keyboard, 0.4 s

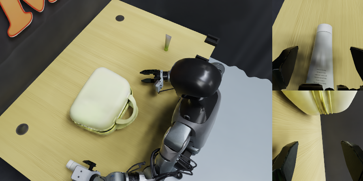R 35 891 543, -99 15 6, -14 -97 20, 58. L -236 886 73, -73 59 35, 40 -4 91, 76. Camera 967, 0 89 46, 100 0 0

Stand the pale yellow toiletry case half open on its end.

R> a4 r12 s69 i14 q17 j6
